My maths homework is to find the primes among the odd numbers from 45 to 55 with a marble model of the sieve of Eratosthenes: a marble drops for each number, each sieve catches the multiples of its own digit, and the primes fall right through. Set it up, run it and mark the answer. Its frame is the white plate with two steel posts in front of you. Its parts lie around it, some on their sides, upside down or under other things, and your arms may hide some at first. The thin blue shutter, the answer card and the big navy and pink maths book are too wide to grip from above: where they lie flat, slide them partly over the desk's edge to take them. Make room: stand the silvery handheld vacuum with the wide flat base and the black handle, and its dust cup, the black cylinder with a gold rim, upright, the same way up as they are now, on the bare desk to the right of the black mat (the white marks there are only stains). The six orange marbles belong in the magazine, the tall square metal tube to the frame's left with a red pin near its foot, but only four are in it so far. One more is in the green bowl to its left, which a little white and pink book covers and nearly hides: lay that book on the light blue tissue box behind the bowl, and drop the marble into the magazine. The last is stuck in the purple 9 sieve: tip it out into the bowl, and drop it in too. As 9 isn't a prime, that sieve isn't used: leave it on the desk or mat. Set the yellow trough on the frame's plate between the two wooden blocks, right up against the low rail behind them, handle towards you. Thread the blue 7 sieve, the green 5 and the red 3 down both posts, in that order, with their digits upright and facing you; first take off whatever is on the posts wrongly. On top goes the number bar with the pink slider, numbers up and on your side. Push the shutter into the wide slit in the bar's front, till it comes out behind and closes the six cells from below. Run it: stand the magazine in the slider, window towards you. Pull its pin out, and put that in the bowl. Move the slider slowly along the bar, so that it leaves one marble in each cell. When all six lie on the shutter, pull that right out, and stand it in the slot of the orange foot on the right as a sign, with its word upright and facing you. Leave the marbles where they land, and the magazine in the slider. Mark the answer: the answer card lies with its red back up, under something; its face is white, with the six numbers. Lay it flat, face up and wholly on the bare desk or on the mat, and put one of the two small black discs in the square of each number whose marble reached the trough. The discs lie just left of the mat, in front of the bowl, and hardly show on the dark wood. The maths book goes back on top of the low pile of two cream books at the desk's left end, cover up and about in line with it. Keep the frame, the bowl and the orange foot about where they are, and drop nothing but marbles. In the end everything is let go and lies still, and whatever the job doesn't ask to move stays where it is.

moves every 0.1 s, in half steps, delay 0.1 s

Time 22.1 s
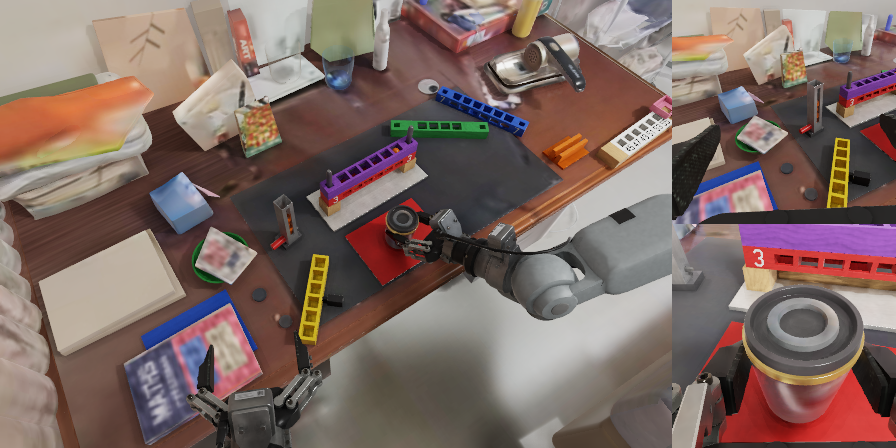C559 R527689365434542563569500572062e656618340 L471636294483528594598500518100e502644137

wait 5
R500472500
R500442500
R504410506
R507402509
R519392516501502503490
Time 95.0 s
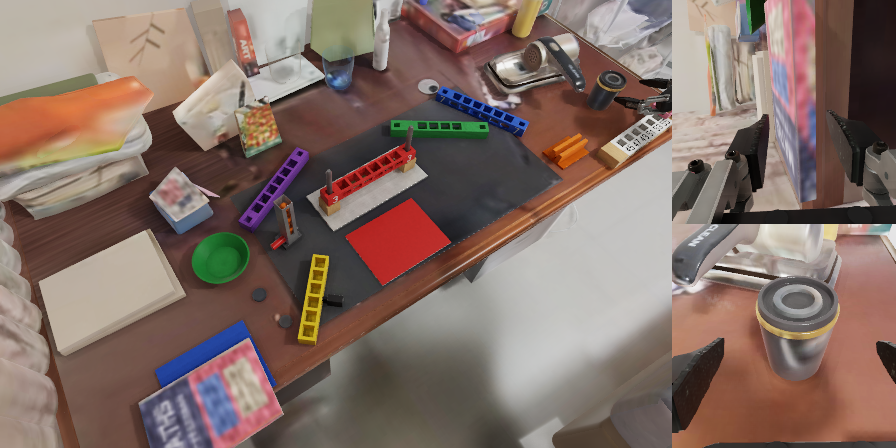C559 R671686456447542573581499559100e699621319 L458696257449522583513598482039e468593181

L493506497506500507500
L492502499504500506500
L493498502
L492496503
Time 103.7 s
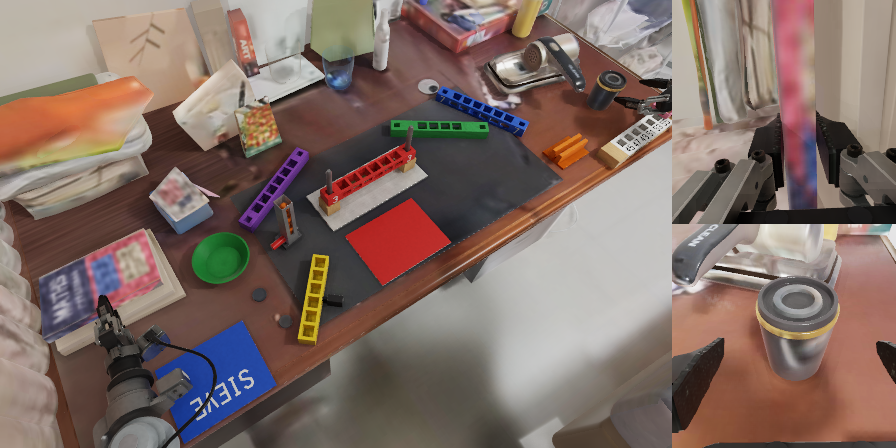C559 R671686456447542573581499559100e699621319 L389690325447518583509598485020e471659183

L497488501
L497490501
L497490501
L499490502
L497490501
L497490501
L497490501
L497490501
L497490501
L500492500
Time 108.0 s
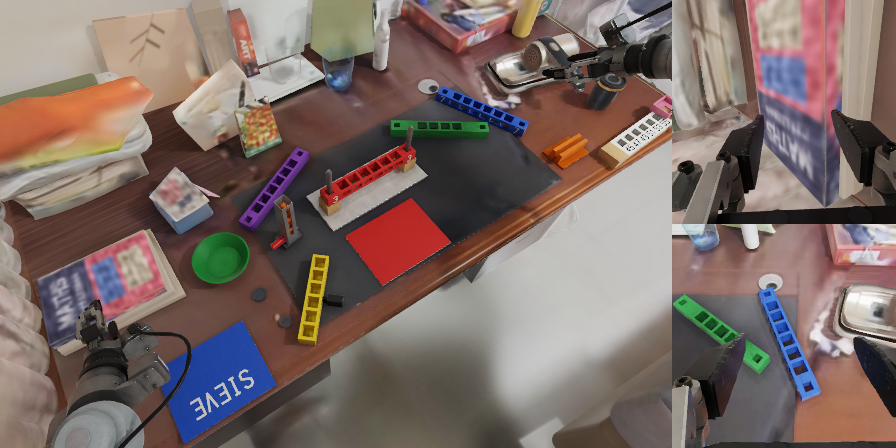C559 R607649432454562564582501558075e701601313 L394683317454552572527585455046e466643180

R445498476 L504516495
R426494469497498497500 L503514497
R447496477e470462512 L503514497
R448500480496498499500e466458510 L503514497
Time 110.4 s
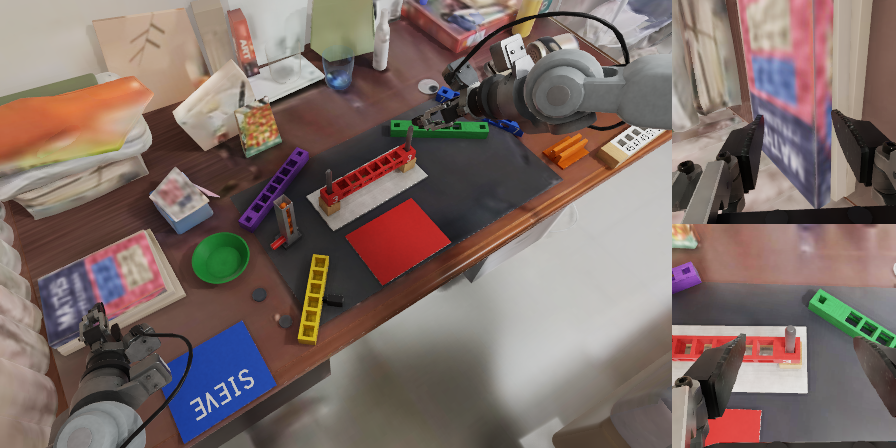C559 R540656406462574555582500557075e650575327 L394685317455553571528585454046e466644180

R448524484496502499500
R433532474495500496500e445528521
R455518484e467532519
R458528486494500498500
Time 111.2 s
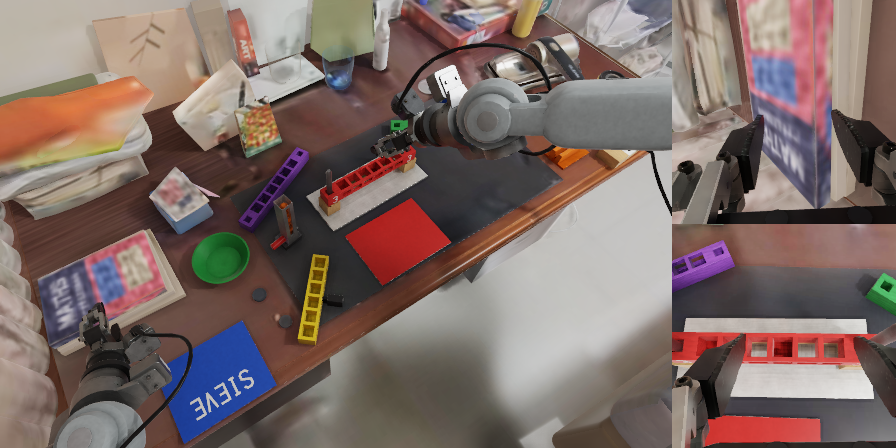C559 R521668399465579551582500557075e632583332 L394685317455553571528585454046e466644180

R482534495
R483534493496500499500
R487528495
R490522498496500499500e493532512
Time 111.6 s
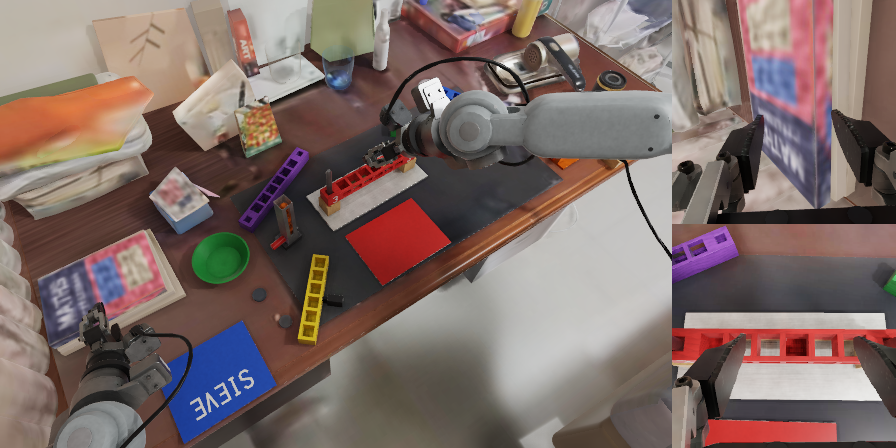C559 R518674398467580550583499556075e629589335 L394685317455553571528585454046e466644180

R493518497e497534514
R492516499
R494512500
R494512500498500499500
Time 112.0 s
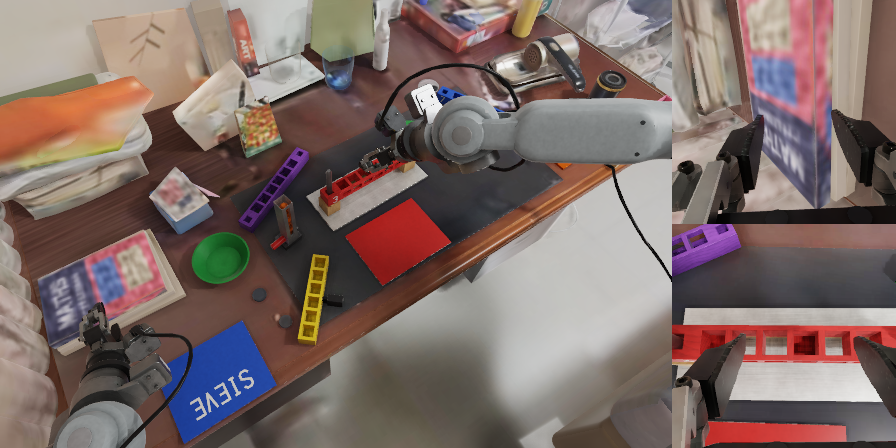C559 R516678397467581548583500556075e628594336 L394685317455553571528585454046e466644180

R493514497
R494510498e497524507
R498506499e502522507
hold
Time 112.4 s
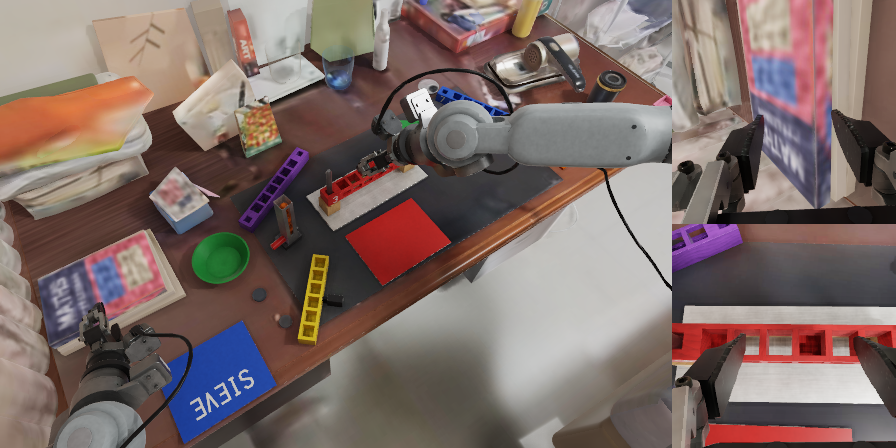C559 R515680397468582548583499556075e627596337 L394685317455553571528585454046e466644180

hold
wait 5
R497514503
R493524506
R493528506
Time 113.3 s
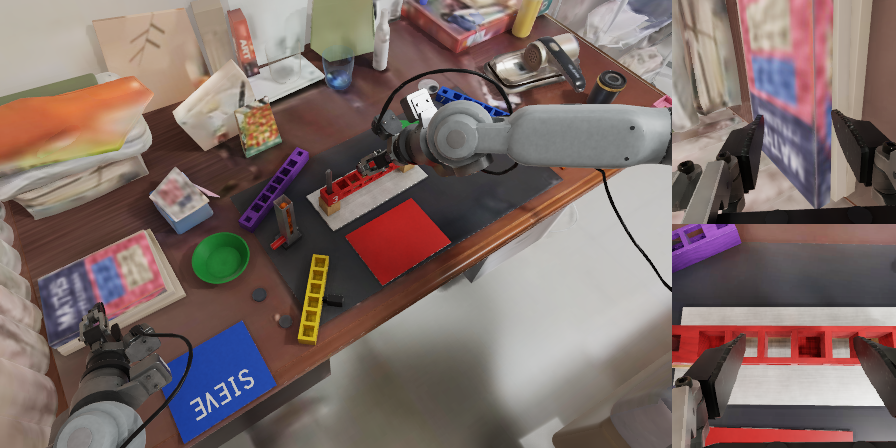C559 R515681397468582548583500556075e627598338 L394685317455553571528585454046e466644180

R494520504
R497516503
R496516500e496520505
R498518499e496522505
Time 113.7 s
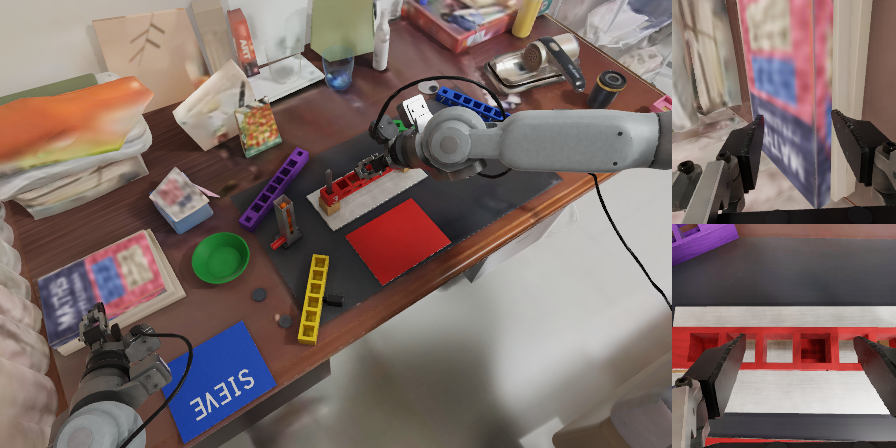C559 R514685398468582548583500556075e626600338 L394685317455553571528585454046e466644180

R498518499
R499514502
R497508501
R498504499500502500460
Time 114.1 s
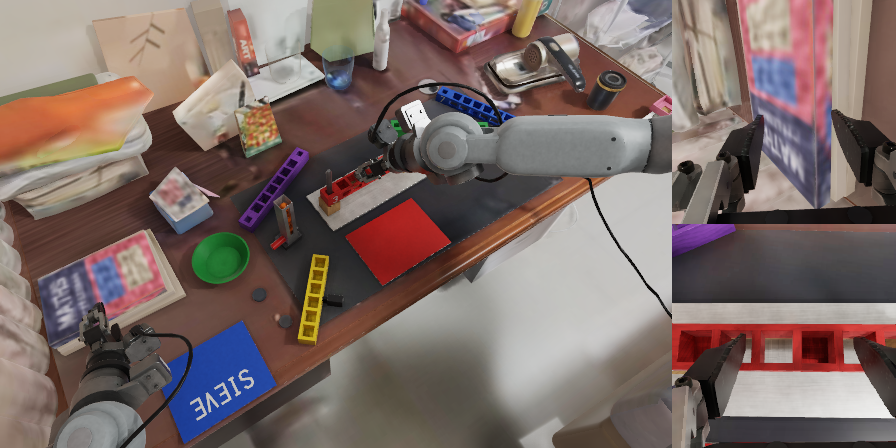C559 R514688399468582548583500556075e625603339 L394685317455553571528585454046e466644180

R498502499500502500460
R497502497498500499460
R502502501499500497460
R500502500501500498460
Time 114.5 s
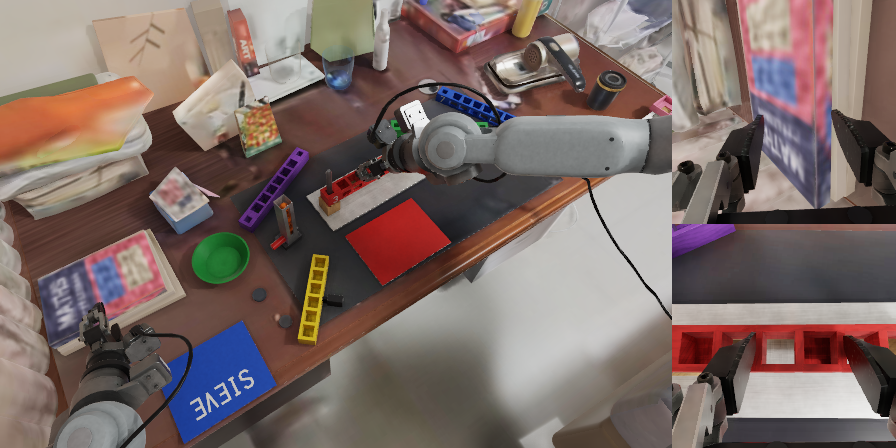C559 R514688399468582547583500556062e625603339 L394685317455553571528584454046e466644180

R501502498500500500460
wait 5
R500484500
R500466500
R499450502
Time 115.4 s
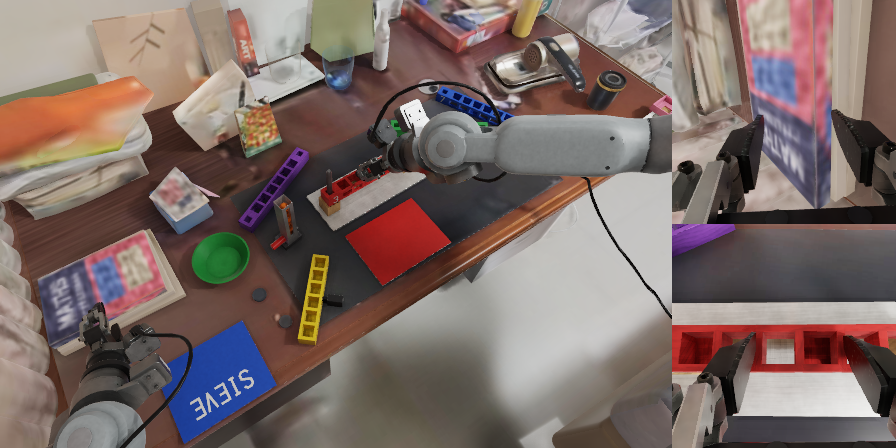C559 R514687398468582547583500556062e625602338 L395685317455553571528584454046e466644180

R497442501
R497442503
R497444503
R497444503
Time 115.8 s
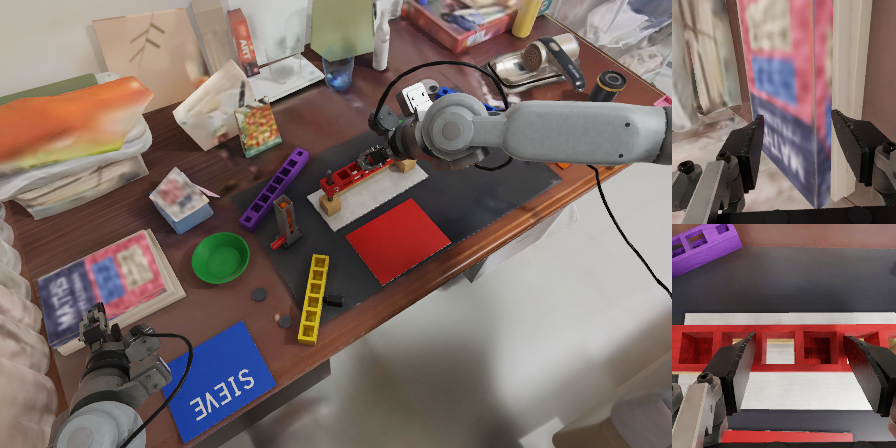C559 R514678398469583547583500556062e626598337 L395685317455553571528584454046e466644180

R497444503
R499444504e505490498
R499444504e505492498
R497446503
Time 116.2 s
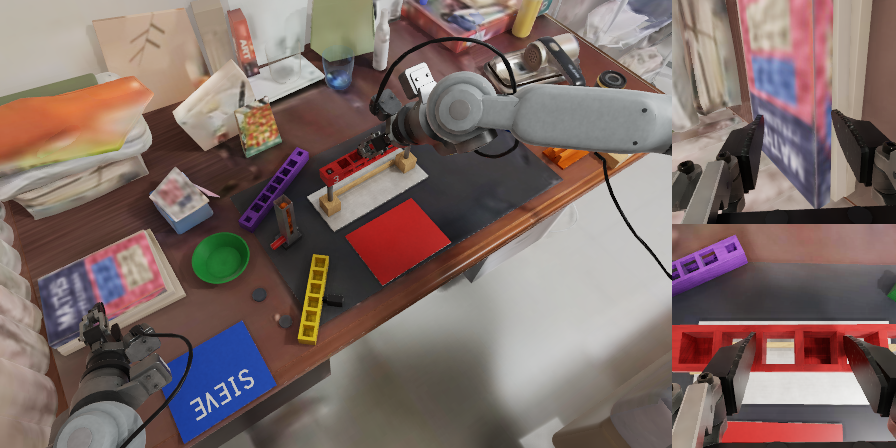C559 R514668398469583547583500556062e627595337 L395685317455553571528584454046e466644180

R497444503
R513442501
R525442497
R548472493
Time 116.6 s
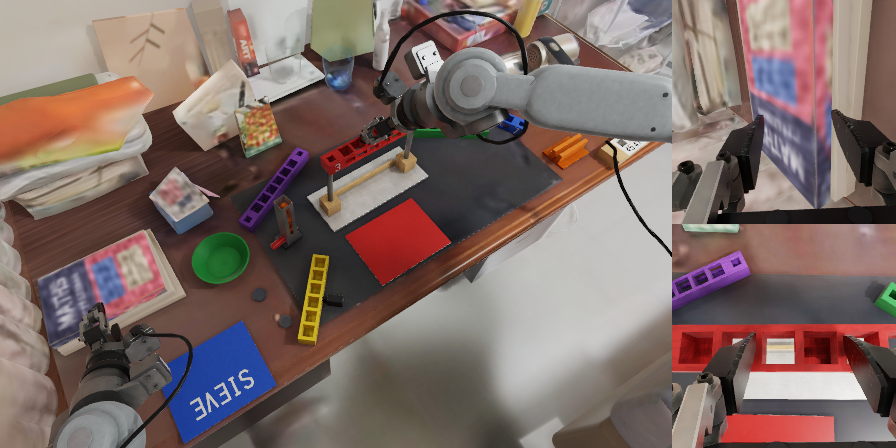C559 R516659398469583547583500556062e629592336 L395685317455553571528584454046e466644180

R560502489
R568524486
R540514490
R539512489
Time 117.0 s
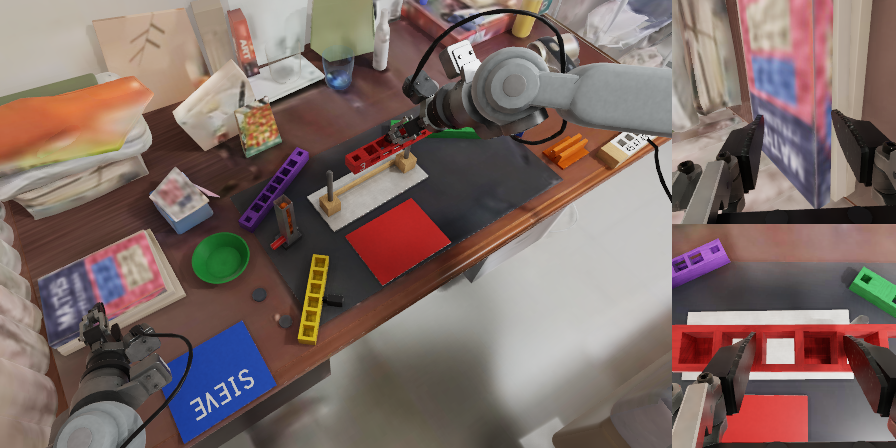C559 R528660397469582547583500555062e642591336 L395685317455553571528584454046e466644180

R550516492
R569524494
R542516493
R539514494
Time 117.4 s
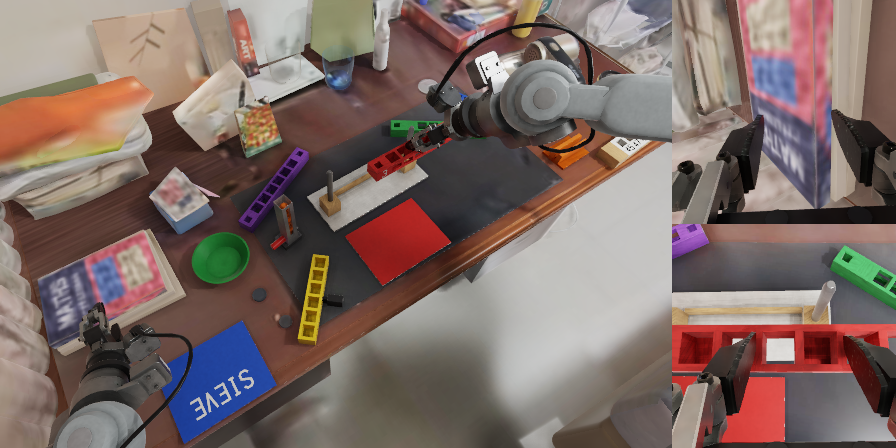C559 R539664396469582547583500555062e652593336 L395685317455553571528584454046e466644180

R551518496502500501490
R568528501
R539518494
R537518497e530492488
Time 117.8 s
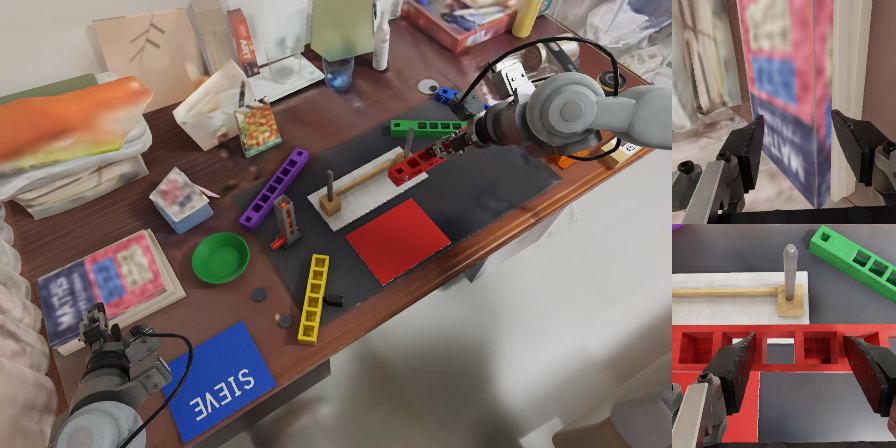C559 R549668396469582548584500555062e662595334 L395685317455553571528584454046e466644180

R551524502e540492485
R571530510501504498490
R542518503
R535518505
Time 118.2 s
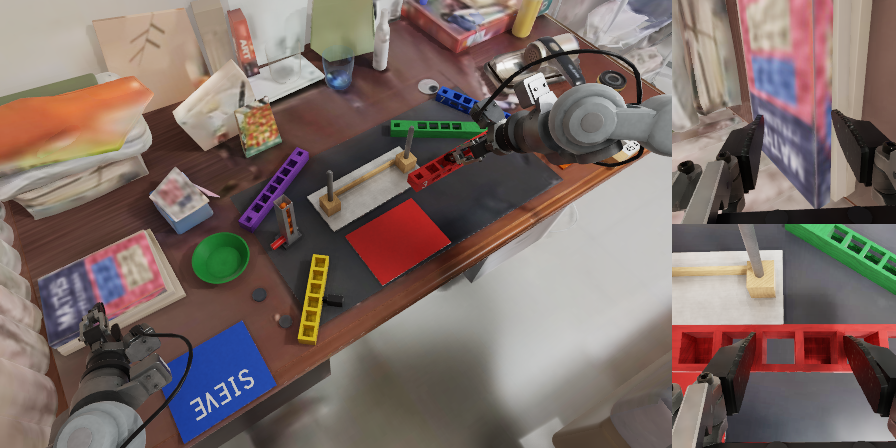C559 R560674397470582548584500554062e670595332 L395685317455553571528584454046e466644180

R547526512
R566540517e544504481
R538526506e522492487
R537520516
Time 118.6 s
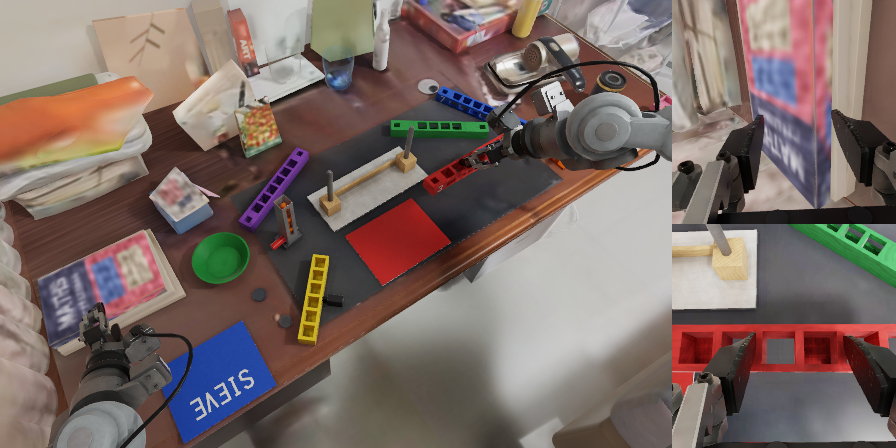C559 R569680398470582548584500554062e677597330 L395685317455553571528584454046e466644180

R539526526
R555542530
R537528521e511496494
R520528514e499490497
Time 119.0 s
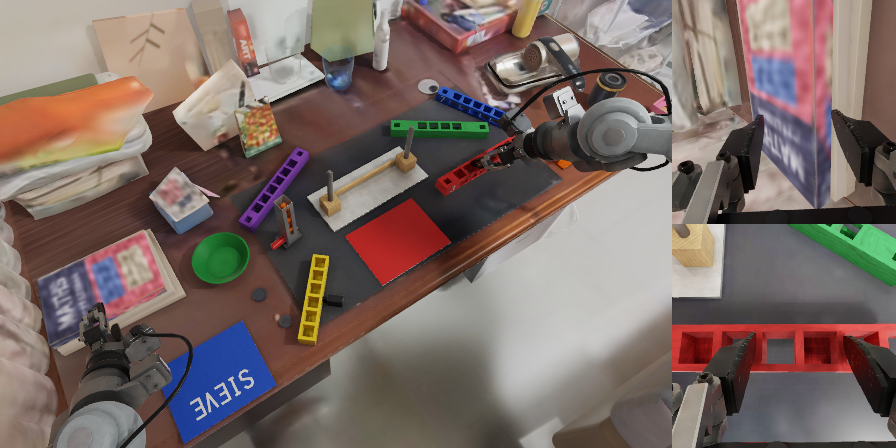C559 R577686402469582548584500554062e681599328 L395685317455553571528584454046e466644180

R510526513
R511532511
R508528507
R507522509
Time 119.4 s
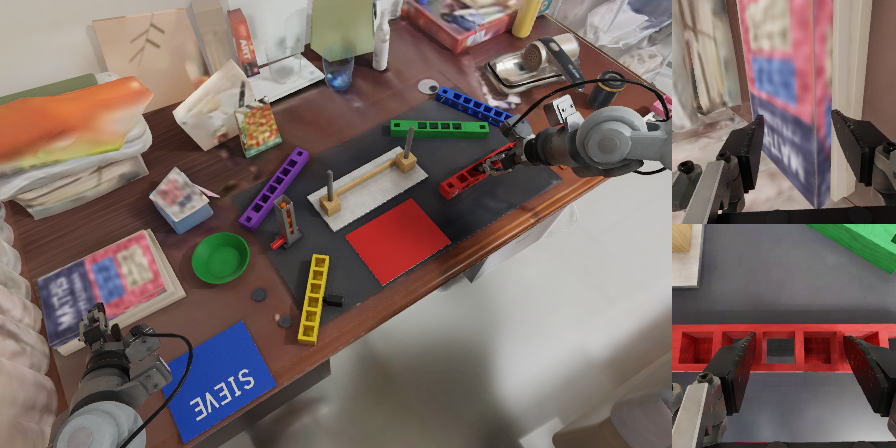C559 R579692404469582548584500554062e681599328 L395685317455553571528584454046e466644180

R504518506e490492503
R502514505e489488502
R500508504
R498508506
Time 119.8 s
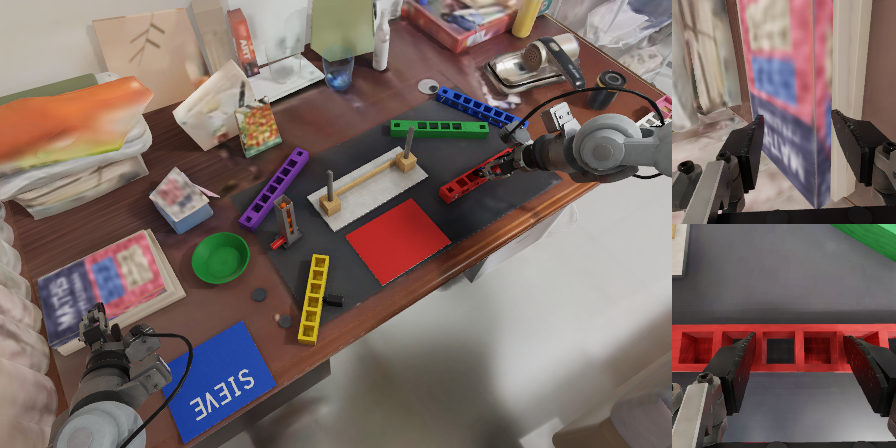C559 R580696405469582548584500554062e679599329 L395685317455553571528584454046e466644180

R499510504
R499510502
R499504504500502500514
R499502502500502500513
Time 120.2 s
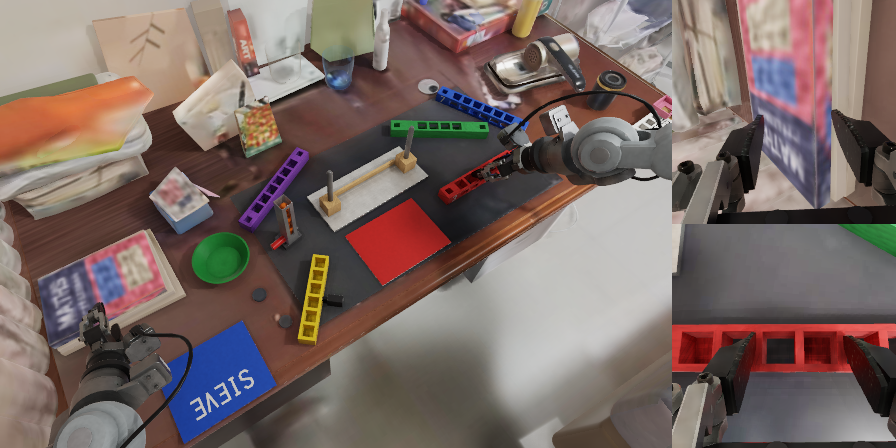C559 R580698405469582548584500554062e679599329 L395685317455553571528584454046e466644180

R499500502500500500512
hold
hold
R500498504
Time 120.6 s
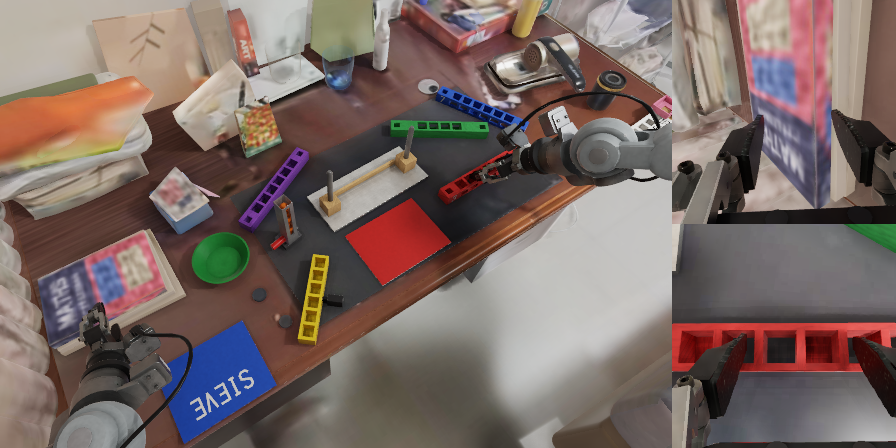C559 R580698405469582548584500554074e679599329 L395685317455553571528584454046e466644180

R500498504
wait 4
R510466480
R520436460
R491440445502492505466
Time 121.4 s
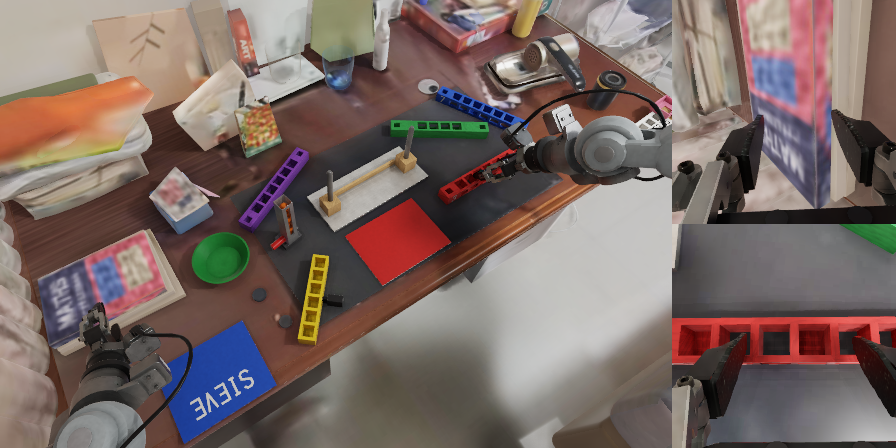C559 R582695403470583548585499553074e681599328 L395685317455553571528584454046e466644180

R460468437502484507466
R455488440500482504475
R452494447502484505493
R447498447502482507500
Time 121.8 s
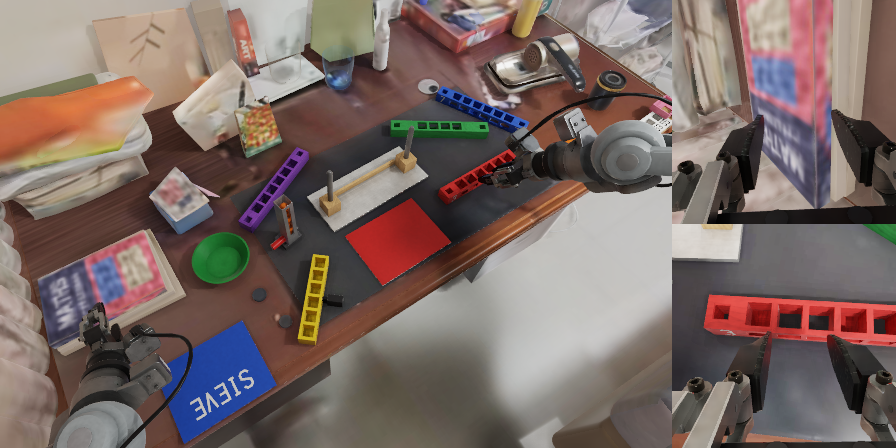C559 R576688392463581546579501561041e685597325 L395685317455553571528584454046e466644180

R443504442502480507500e488490504
R461504461500488504500e488486504
R465506458501488503500
R455502455502484505500
